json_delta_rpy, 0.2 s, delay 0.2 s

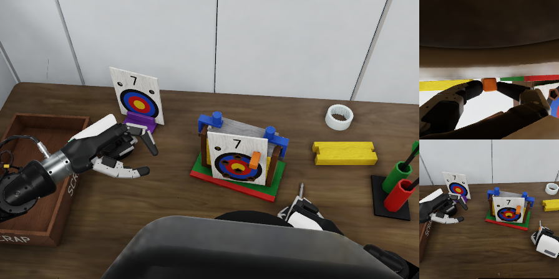R 423 -173 12, 90 -3 -44, 5 100 5, 16, tips -5 125 180, -4 159 176, -14 122 115, -33 124 111, -52 128 109. L 395 146 228, -20 -90 -39, 89 -34 32, 24, tips 9 122 179, 7 164 176, 17 123 114, 36 124 110, 55 128 108. Camera -3 21 815, 61 2 -79, 4 -100 0

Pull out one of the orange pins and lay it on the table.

{"right": {"grip": 0.00}, "left": {"position": {"x": 28.4, "y": -34.5, "z": -5.9}, "rotation": {"roll": 2.8, "pitch": 5.6, "yaw": 4.7}, "grip": 0.29}}
